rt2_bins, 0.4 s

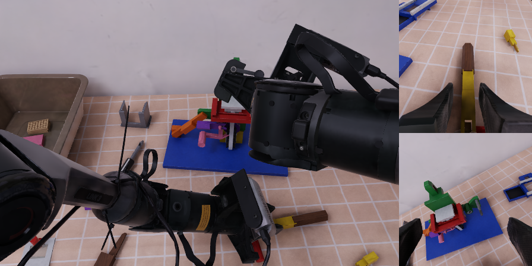R 381 -80 223, 79 -13 -60, -36 -89 -28, 100. L 289 -90 31, 16 -85 -51, -98 -19 0, 31. Camera 14 18 543, 68 2 -73, -1 -100 -3

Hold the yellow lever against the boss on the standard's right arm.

0 128 128 128 128 128 128 0 129 121 124 128 128 128 176
